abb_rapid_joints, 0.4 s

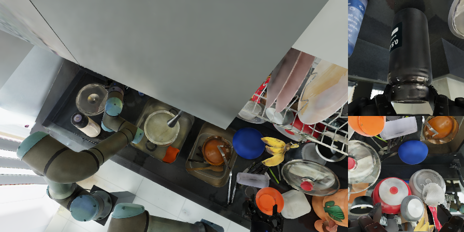R joints 11 -150 128 -85 -35 -69, 371 -369 403, 83 1 -55, 0 100 1, 87. L joints 84 -68 119 -189 -59 -25, 668 511 178, 68 46 -57, -56 83 0, 57. Camera 261 -32 1358, 27 13 -95, 43 -90 0
T_ROB_R: MoveAbsJ [11.0,-150.4,128.3,-84.5,-35.3,-69.2], vmax, fine, tool0;
T_ROB_R: g_MoveTo 87.4;
T_ROB_L: MoveAbsJ [83.8,-67.8,118.5,-188.8,-58.6,-25.1], vmax, fine, tool0;
T_ROB_L: g_MoveTo 57.4;

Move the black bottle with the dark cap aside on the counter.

T_ROB_L: MoveAbsJ [86.8,-59.9,107.2,-185.4,-58.7,-25.0], vmax, fine, tool0;
T_ROB_L: g_MoveTo 17.5;
